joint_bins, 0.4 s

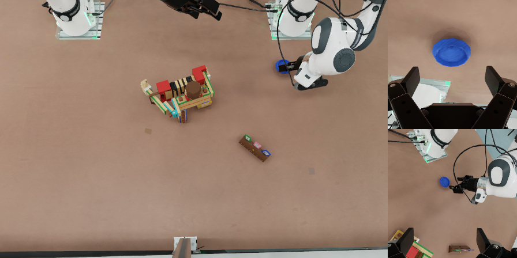R joints 66 0 -13 -108 38 135 -117, 341 77 447, -8 67 -74, 54 65 53, 88. L joints -15 0 8 -152 -10 122 -11, 274 460 83, -50 -8 -87, 20 -98 -2, 88. Camera 885 16 1050, -32 2 -95, 1 100 2

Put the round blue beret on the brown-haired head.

126 129 127 130 144 123 128 255 128 132 128 125 125 133 130 254
